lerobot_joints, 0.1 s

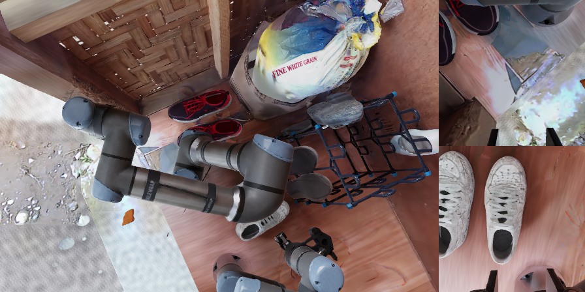R joints -42 -55 -112 -106 97 37, 226 -111 338, -12 3 -99, 18 -98 -6, 44. L joints 51 -55 -109 -108 94 181, -100 440 357, -2 -8 -100, -65 -76 7, 43. Camera 143 207 1368, 3 7 -100, 90 -43 0
{"right_j1.pos": -41.8, "right_j2.pos": -55.0, "right_j3.pos": -112.0, "right_j4.pos": -106.1, "right_j5.pos": 96.5, "right_j6.pos": 36.9, "right_grip.pos": 50, "left_j1.pos": 51.1, "left_j2.pos": -54.9, "left_j3.pos": -109.2, "left_j4.pos": -107.8, "left_j5.pos": 93.9, "left_j6.pos": 181.4, "left_grip.pos": 49}

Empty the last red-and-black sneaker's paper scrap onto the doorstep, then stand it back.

{"right_j1.pos": -45.3, "right_j2.pos": -58.0, "right_j3.pos": -106.5, "right_j4.pos": -110.2, "right_j5.pos": 95.8, "right_j6.pos": 33.9, "right_grip.pos": 51, "left_j1.pos": 33.7, "left_j2.pos": -53.0, "left_j3.pos": -112.2, "left_j4.pos": -109.0, "left_j5.pos": 88.3, "left_j6.pos": 181.0, "left_grip.pos": 50}
